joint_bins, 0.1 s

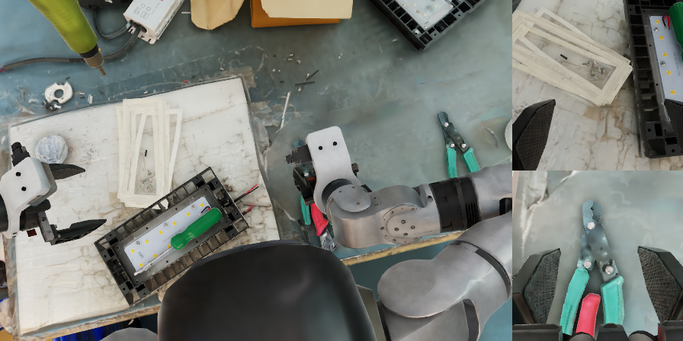R joints -49 -74 80 -54 101 -4 -73, 209 -122 36, 59 3 -80, 7 -100 1, 54. L joints -46 100 -64 7 -62 -10 -69, 229 214 93, 12 -73 -68, -96 -27 11, 82. Camera 93 0 663, 20 -5 -98, -23 -97 0

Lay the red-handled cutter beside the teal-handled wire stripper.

124 114 127 126 128 140 148 223 128 128 128 128 128 128 128 255
